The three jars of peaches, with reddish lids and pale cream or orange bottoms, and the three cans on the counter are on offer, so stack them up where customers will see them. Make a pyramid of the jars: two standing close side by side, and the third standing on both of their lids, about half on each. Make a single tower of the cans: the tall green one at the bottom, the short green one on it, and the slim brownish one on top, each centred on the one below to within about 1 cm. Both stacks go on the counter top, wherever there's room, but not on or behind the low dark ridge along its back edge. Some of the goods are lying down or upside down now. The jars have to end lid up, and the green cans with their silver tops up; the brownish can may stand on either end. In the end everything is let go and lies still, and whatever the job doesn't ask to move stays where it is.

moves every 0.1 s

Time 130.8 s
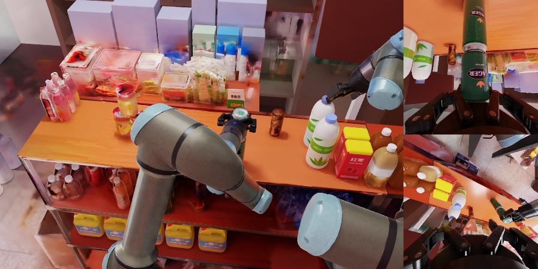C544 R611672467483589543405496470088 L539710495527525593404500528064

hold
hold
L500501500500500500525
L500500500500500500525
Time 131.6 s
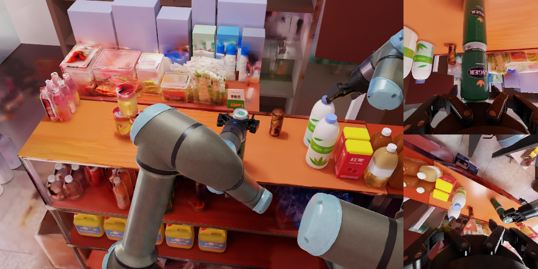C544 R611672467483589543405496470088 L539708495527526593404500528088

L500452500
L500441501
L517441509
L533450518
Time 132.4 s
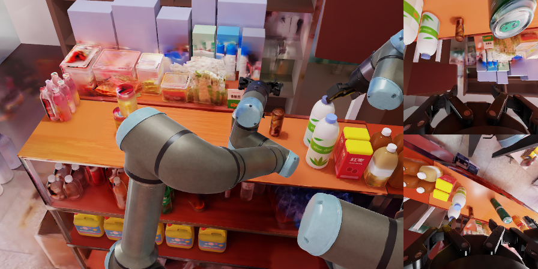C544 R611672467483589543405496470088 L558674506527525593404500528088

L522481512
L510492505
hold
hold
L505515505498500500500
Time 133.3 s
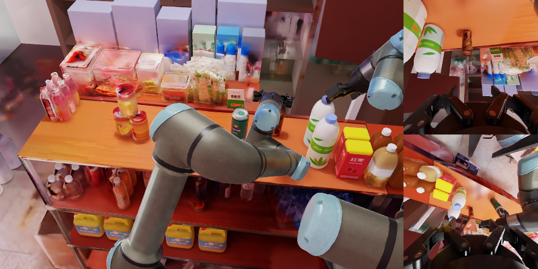C544 R611672467483589543405496470088 L574706515526539589404500528088

L525599511489500504500
L520594506490500503500
L519599506490499503500
L509546502496500501500
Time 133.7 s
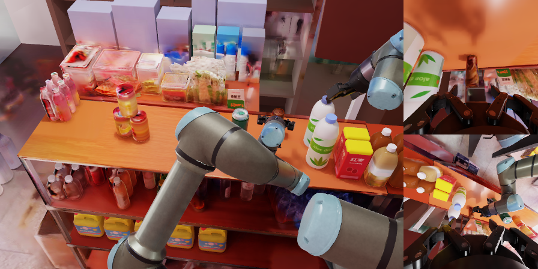C544 R611672467483589543405496470088 L580738518524550583404500527088

L503511500
hold
hold
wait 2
L505506511
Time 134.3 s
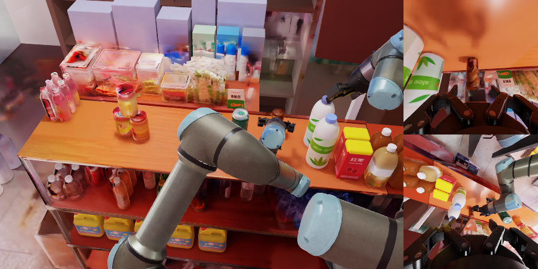C544 R611672467483589543405496470088 L581739518524550583404500528088

L513520536
L518534557
L514534554
L506520528
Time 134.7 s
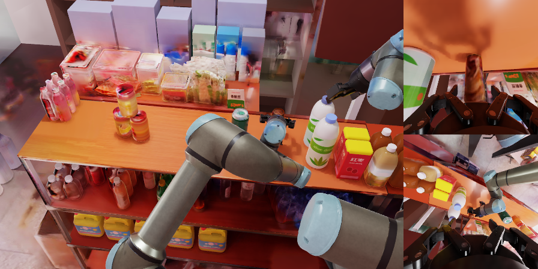C544 R611672467483589543405496470088 L586749534524550583404500528088

L501507508
hold
hold
hold
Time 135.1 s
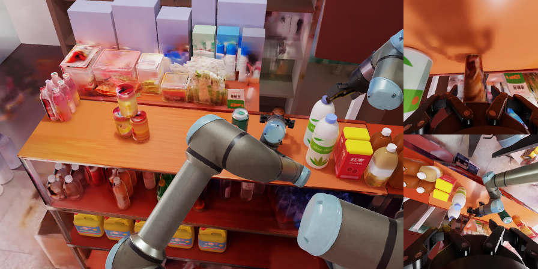C544 R611672467483589543405496470088 L586750535524550583404500528088

L500499501500500500460
L500499501500500500460
L500499500500500500460
L499499500500500500460
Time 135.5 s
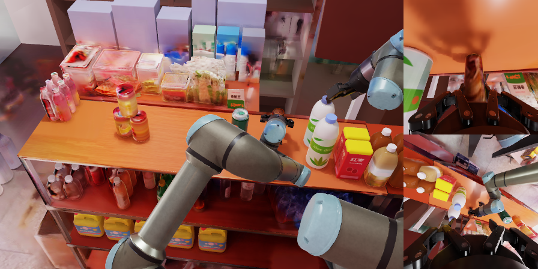C544 R611672467483589543405496470088 L586750535524550583404500528053

L499499500500500500460
L500498500500500500460
L500486500500500500460
L500474500500500500460
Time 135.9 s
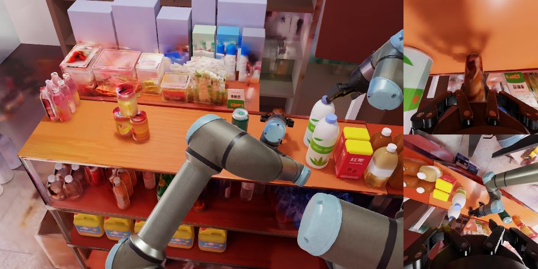C544 R611672467483589543405496470088 L586748535524550583404500528051

L491455492
L482446484
L475439478
L475439479
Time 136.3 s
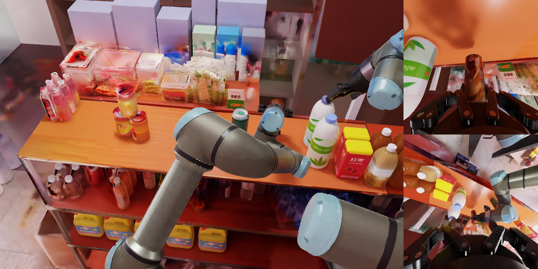C544 R611672467483589543405496470088 L580729530524550583404500528051

L475440478
L475440478
L475440478
L475440479
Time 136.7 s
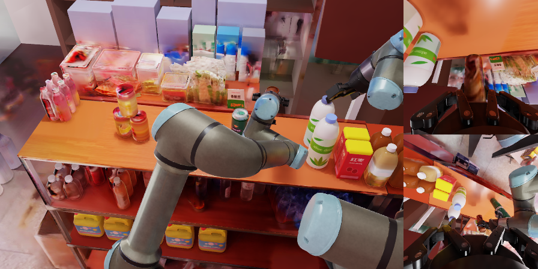C544 R611672467483589543405496470088 L571709522524550583404500528051

L475440478
L475440478
L475440478
L475440478
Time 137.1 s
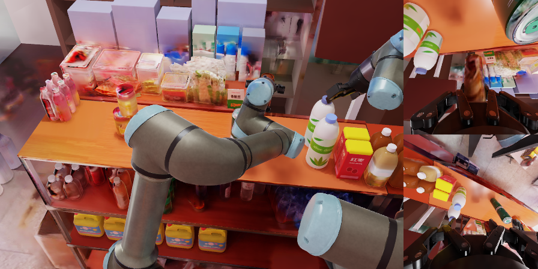C544 R611672467483589543405496470088 L562688514524550583404500528051

L477445479
L479450481
L487471489
L494486496
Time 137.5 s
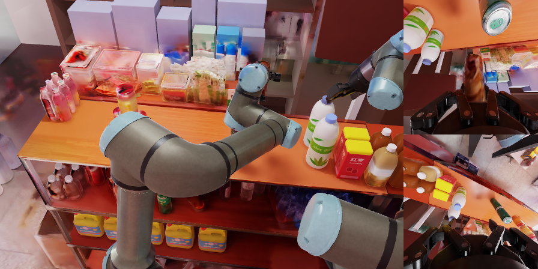C544 R611672467483589543405496470088 L556673508524550583404500528051

L500499500
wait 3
L490502490500498500490
L466509469500492500490
L443515448500488500490
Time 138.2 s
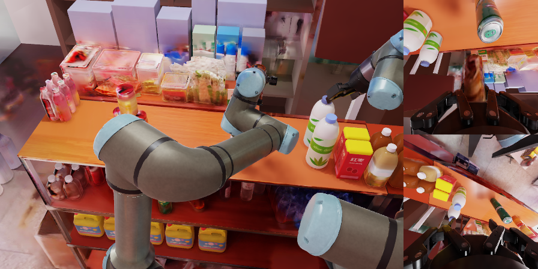C544 R611672467483589543405496470088 L549675502519550584403500522051

L444514451500488500490
L469507472500494500490
L492501493
L501499500
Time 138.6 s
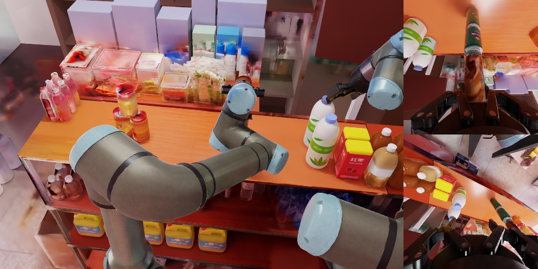C544 R611672467483589543405496470088 L538678492513550586401500515051

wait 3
L500500500
L500502500
L500503500
L500504500
L499504500
L499504500
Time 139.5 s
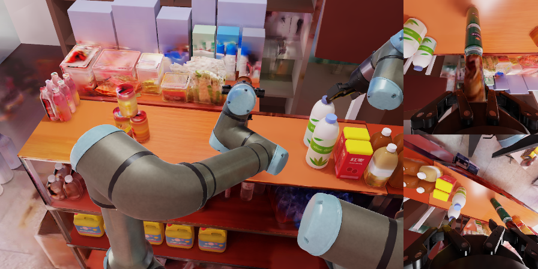C544 R611672467483589543405496470088 L538678492513550586401500515051

L499504500
L500504500
L500504500
L500504500
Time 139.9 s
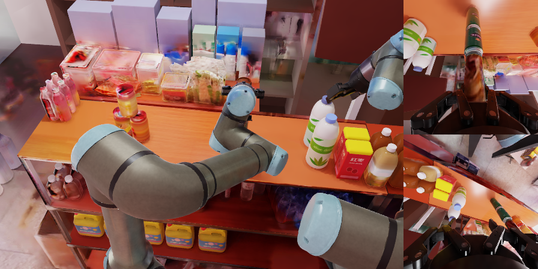C544 R611672467483589543405496470088 L538680492513550586401500515051

L500504500
L499504500
L499504500
L499504500
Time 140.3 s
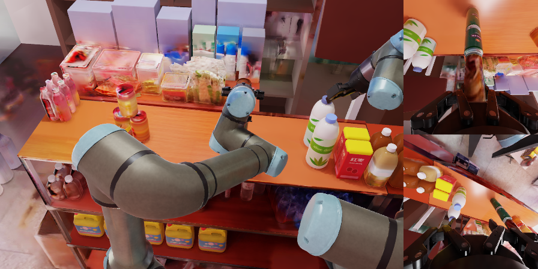C544 R611672467483589543405496470088 L538681492513550586401500515051

L500504501
L500503501
L500504500
L500500500
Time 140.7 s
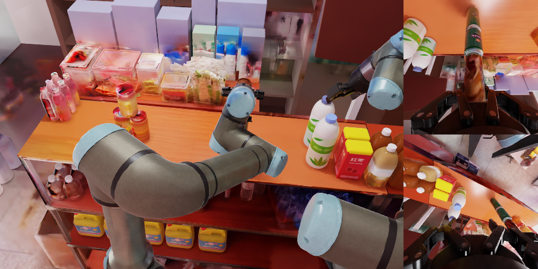C544 R611672467483589543405496470088 L538681493513550586401500515051

hold
hold
hold
L500500500500500500538
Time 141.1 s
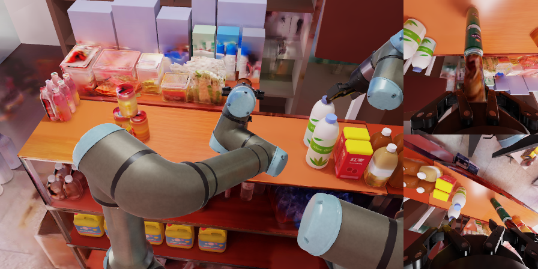C544 R611672467483589543405496470088 L538681493513550586401500515051

L500500500500500500538
L500500500500500500538
L500500500500500500529
L498490491500500500517
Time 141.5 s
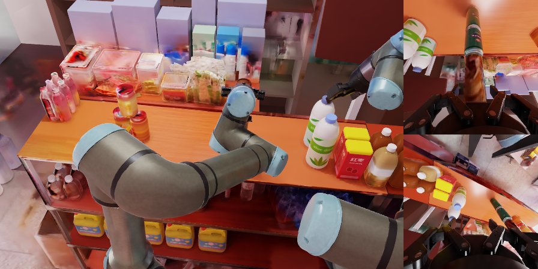C544 R611672467483589543405496470088 L538680492513550586401500515085

L497479482500500500505
L495464468
L494458462
L493452458
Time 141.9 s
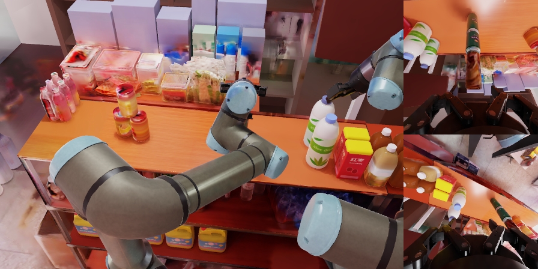C544 R611672467483589543405496470088 L537668482513550586401500515088

L494452459
L496469474
L499486488
hold
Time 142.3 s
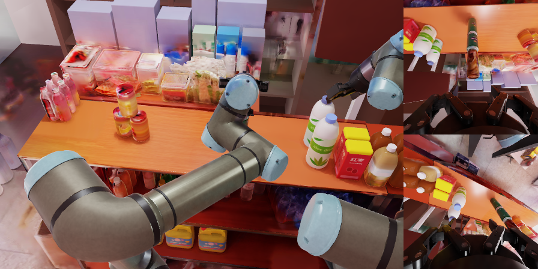C544 R611672467483589543405496470088 L535658473513550586401500515088

hold
hold
hold
hold
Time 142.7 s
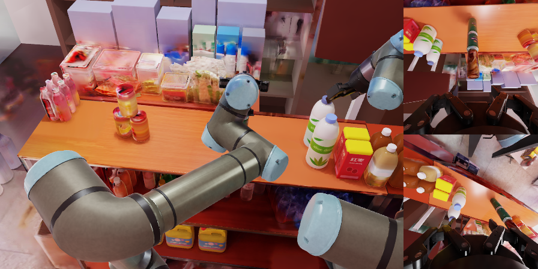C544 R611672467483589543405496470088 L535658473513550586401500515088

hold
hold
hold
hold
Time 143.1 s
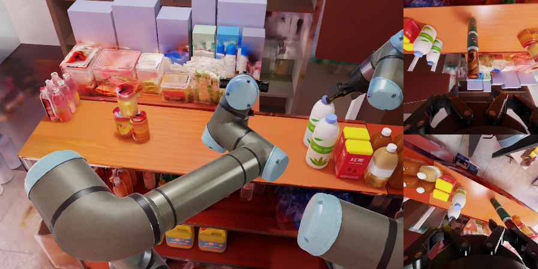C544 R611672467483589543405496470088 L535658473513550586401500515088

hold
hold
hold
hold
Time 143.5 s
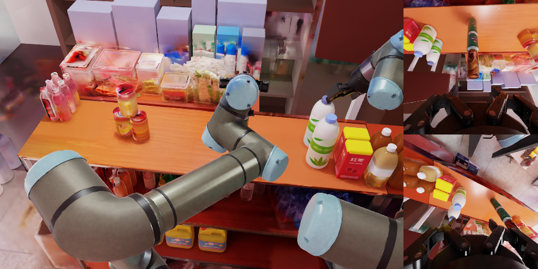C544 R611672467483589543405496470088 L535658473513550586401500515088

done
